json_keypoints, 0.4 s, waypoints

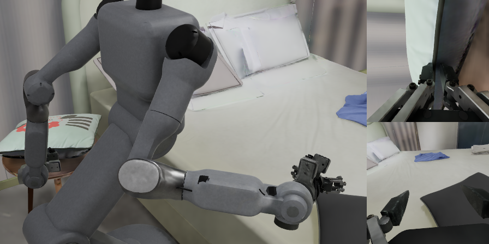R 300 -448 279, 88 39 -26, 40 -92 -2, 88. L -214 608 5, 35 92 -18, -6 -17 -98, 12. Camera -640 -1130 999, 49 74 -46, 83 -56 0
{"right": {"points": [193.6, -494.7, 310.1, 277.9, -398.2, 279.9, 321.1, -497.4, 277.6]}, "left": {"points": [-255.3, 497.4, 26.8, -214.5, 605.0, -10.8, -212.5, 610.5, 21.0]}}

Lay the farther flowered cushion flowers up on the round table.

{"left": {"points": [-253.2, 493.8, 10.6, -212.5, 602.2, -22.2, -211.1, 605.8, -2.6]}}
